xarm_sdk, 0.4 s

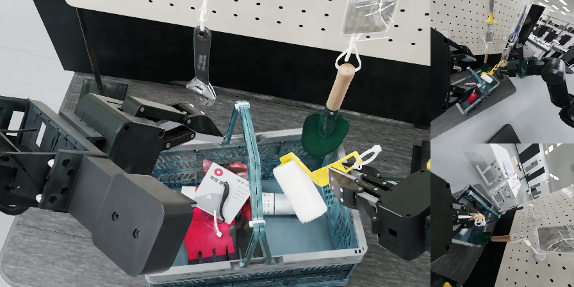R 500 -66 295, 51 72 -46, 74 -64 -18, 6. L 405 85 441, 42 -57 -71, -73 25 -64, 60. Camera 155 17 911, 51 10 -86, 19 -98 0
right.set_servo_cartesian([500.3, -65.6, 295.2, -158.3, -60.3, 30.0])
right.set_gripper_position(46)
left.set_servo_cartesian([405.2, 85.2, 440.9, -137.9, -18.2, -124.4])
left.set_gripper_position(478)

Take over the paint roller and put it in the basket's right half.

right.set_servo_cartesian([500.3, -64.5, 285.6, -157.9, -58.9, 29.6])
right.set_gripper_position(0)
left.set_servo_cartesian([405.5, 85.4, 440.8, -137.9, -18.1, -124.3])
left.set_gripper_position(481)
